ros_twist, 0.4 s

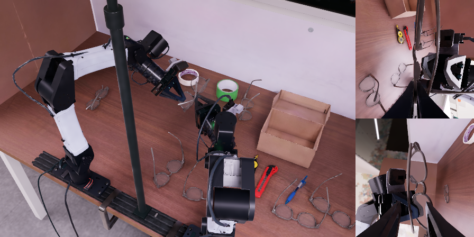R 299 -24 267, 61 79 7, 12 -1 -99, 34. L 292 30 261, 5 -84 -54, -24 -54 81, 4. Camera -430 -374 1021, 60 35 -72, 50 -87 0

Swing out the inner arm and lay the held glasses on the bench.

right_twist: {linear: {x: 0.000, y: 0.000, z: 0.001}, angular: {x: 0.01, y: 0.00, z: 0.00}}
right_gripper: {position: 0.034}
left_twist: {linear: {x: -0.001, y: 0.000, z: 0.002}, angular: {x: 0.00, y: 0.00, z: 0.00}}
left_gripper: {position: 0.000}
